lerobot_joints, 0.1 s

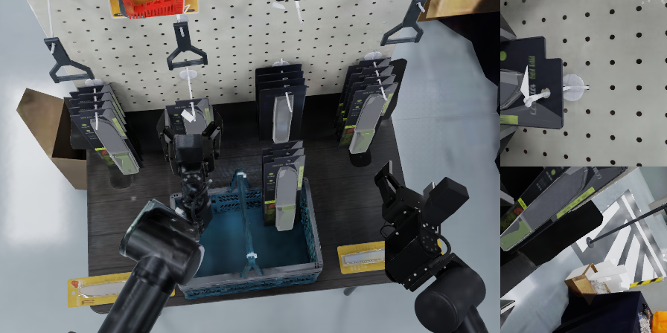R joints 6 -24 8 -119 -61 21 -53, 507 -285 293, 85 -25 -46, -43 -84 -33, 90. L joints -27 18 -38 -86 34 15 35, 660 119 342, 99 0 -16, 0 -100 1, 78. Camera 137 57 1412, 35 -4 -94, -10 -99 0
{"right_j1.pos": 5.9, "right_j2.pos": -24.4, "right_j3.pos": 7.9, "right_j4.pos": -118.5, "right_j5.pos": -60.8, "right_j6.pos": 20.7, "right_j7.pos": -52.8, "right_grip.pos": 85, "left_j1.pos": -27.5, "left_j2.pos": 17.8, "left_j3.pos": -37.8, "left_j4.pos": -86.4, "left_j5.pos": 34.5, "left_j6.pos": 14.5, "left_j7.pos": 35.4, "left_grip.pos": 73}

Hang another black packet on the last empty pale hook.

{"right_j1.pos": 5.9, "right_j2.pos": -24.4, "right_j3.pos": 7.9, "right_j4.pos": -118.5, "right_j5.pos": -60.8, "right_j6.pos": 20.7, "right_j7.pos": -52.8, "right_grip.pos": 85, "left_j1.pos": -30.0, "left_j2.pos": 16.2, "left_j3.pos": -37.7, "left_j4.pos": -81.9, "left_j5.pos": 34.6, "left_j6.pos": 13.7, "left_j7.pos": 33.8, "left_grip.pos": 63}
